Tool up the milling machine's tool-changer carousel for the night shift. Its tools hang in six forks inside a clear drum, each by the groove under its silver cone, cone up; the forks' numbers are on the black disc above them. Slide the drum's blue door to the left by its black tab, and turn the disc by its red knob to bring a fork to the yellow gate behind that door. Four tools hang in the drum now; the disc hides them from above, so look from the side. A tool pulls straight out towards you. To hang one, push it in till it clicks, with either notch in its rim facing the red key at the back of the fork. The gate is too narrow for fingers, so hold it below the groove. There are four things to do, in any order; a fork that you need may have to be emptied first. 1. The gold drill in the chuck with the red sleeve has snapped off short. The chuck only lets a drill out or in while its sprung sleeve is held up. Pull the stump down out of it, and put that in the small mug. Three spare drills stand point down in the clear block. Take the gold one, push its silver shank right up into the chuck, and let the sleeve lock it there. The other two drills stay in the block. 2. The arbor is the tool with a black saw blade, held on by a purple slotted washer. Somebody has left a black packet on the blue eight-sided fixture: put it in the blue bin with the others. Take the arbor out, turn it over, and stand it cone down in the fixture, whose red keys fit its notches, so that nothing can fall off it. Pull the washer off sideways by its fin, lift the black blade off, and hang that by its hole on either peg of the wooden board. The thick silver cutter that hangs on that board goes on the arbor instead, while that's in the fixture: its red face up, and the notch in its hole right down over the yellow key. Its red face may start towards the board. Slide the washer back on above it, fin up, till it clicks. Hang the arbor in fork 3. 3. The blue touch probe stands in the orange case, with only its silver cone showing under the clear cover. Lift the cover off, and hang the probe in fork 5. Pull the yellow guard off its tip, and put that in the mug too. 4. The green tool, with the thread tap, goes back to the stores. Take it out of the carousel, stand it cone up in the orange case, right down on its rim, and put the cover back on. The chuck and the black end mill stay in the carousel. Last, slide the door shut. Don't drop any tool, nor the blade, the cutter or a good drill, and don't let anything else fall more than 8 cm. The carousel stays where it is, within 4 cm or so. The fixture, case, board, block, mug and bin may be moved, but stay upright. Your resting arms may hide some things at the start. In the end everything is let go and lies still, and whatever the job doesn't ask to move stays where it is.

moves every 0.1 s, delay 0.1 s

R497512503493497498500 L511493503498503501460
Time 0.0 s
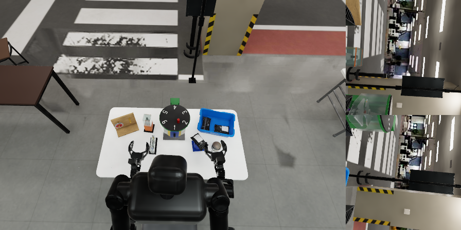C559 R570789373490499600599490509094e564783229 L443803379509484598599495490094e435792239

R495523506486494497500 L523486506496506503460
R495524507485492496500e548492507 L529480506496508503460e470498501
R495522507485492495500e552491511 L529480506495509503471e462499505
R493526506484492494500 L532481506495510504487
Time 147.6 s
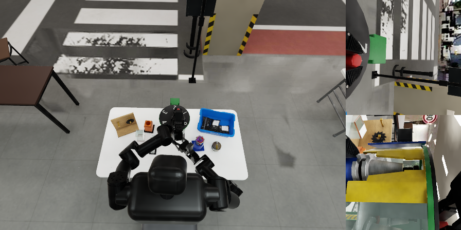C559 R500821394433501574574500567036e585793282 L510784428501534594600499499019e435780333

R500500507
R501500508
R501499508
R501499508
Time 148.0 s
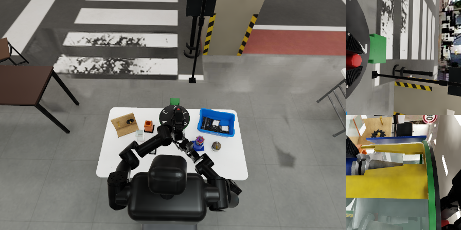C559 R500821396432501574574500568036e584794284 L510784428502534594600499499019e435780333

R501499508
R501500505
R501500503
R501499502
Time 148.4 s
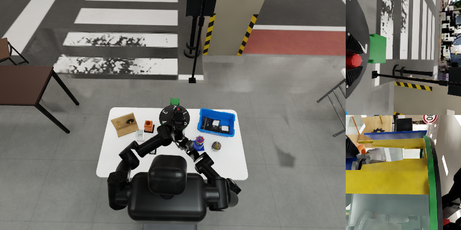C559 R500821398432501574574500568036e583794285 L510784428502534594600499499019e435780333

R501499502
R501500502
R501500502
R501499502
R501499502
R501500502
R502500502
R501499502
R501499502
R502500502
R501500501
R501499500
R501499500500501500517
R501499500500501500517
R501500500500500500514
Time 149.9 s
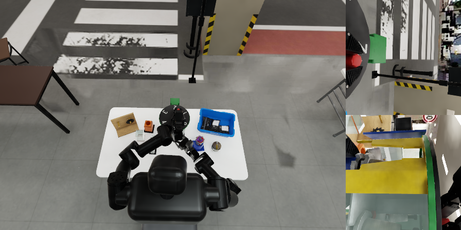C559 R500820398433500574574500567046e583794285 L510784428502534594600499499019e435779333

R501503499500500500506 Le496494506
R501517499496500496500 Le495493506
R500530499492499493500
R499534498490499492500
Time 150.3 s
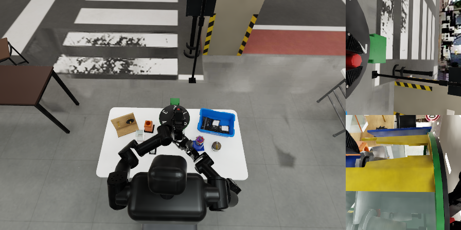C559 R501828398433510574574500567052e583794286 L510784428502534594600499499019e434778334

R499534498490499492500
R499522498495499496500
R499510499
R499506498500500500460
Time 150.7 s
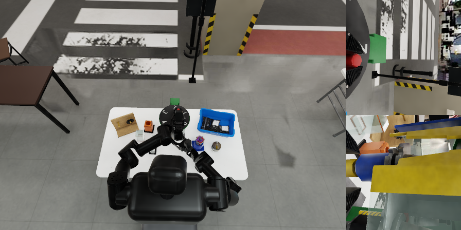C559 R501834398434517573574501567052e584793287 L510784428502534594600499499019e434778334

R498503498500500499460 Le496493506
R499502498499500499467 Le496493506
R499502498499499500486
R501502499500500500487
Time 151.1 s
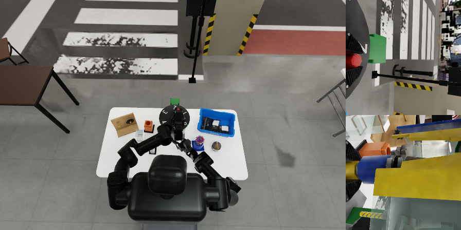C559 R500835398433518572574501568024e583794287 L510784428502534594600499499019e433777335

R501502499500500500487
R500509499500500500487
R500516499
R500524499
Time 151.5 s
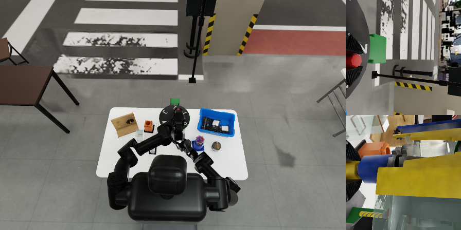C559 R500839398434517573574501567024e581794287 L510784428501534594600499499019e433777335

R500524499
R499523499
R499523499 Le497495504
R511518492498501499490 L506500494500503500500e494495504
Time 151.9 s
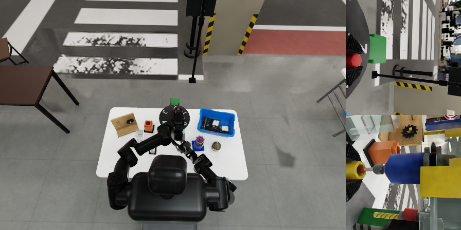C559 R500847398434517573574501567024e579795287 L510784428502534594600499499019e432776336

R522513485496503498490 L513500489500508500500
R530510480495504498490 L516500482500510500500
R528506479495504498490e518494474 L516500478500511500500
R528504479495505498490e519493473 L511500477500510500500
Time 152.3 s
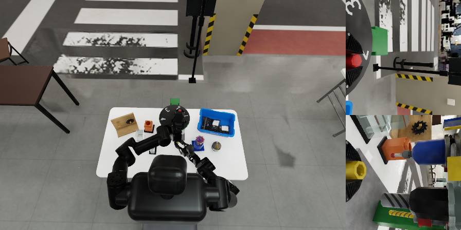C559 R512851390439525575578503562024e585793280 L515784422514534593599499485019e427775336

R528501480495505498490 L506500479500510500500
R529500480494505498490 L502500478500510500500
R529498481494506498490 L499500478500510500500
R528497481493506498490 L495500479500509500500
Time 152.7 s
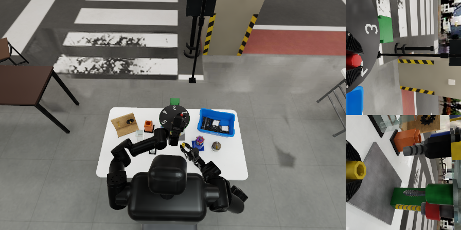C559 R523852383446533577583505556024e593789273 L516784415526534591596499473019e420775334

R529495481493506497490 L492500480500509500500
R530493483493506497490 L488500483500510500500
R530493484493507497490e519481483 L486500484500510500500
R531493487492507497490e517481485 L488500490500506500500
